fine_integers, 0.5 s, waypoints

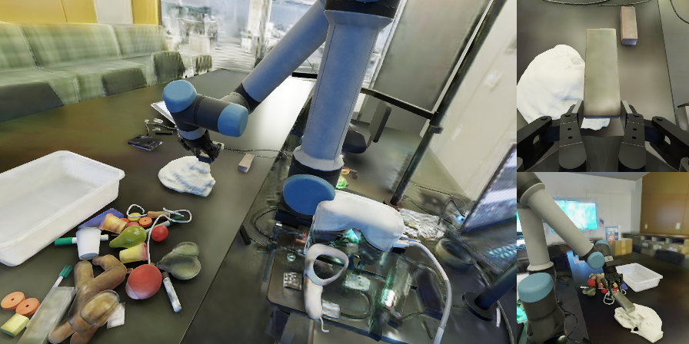R 350 -11 173, 1 -56 -83, -100 -2 0, 41. Camera 39 666 592, 15 -84 -53, -95 -27 15
35023,-1147,17345,19087,-18638,5831,4143

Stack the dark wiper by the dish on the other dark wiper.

31198,-18615,13146,18781,-18643,5900,156
